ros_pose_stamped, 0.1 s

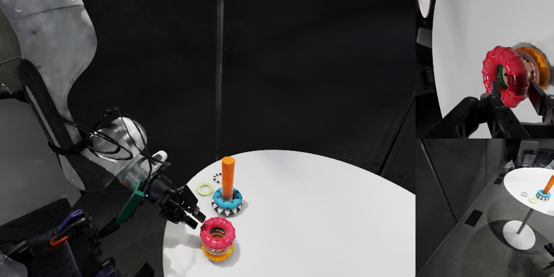R 423 -194 93, 35 -75 -56, -26 50 -83, 40. Camera 186 -484 542, 61 63 -47, 72 -70 -1
pose: {position: {x: 0.4227, y: -0.1937, z: 0.0927}, orientation: {x: -0.200, y: 0.861, z: -0.458, w: 0.096}}
gripper: {position: 0.0396}

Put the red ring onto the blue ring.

pose: {position: {x: 0.4333, y: -0.2038, z: 0.0728}, orientation: {x: -0.191, y: 0.866, z: -0.452, w: 0.097}}
gripper: {position: 0.0394}
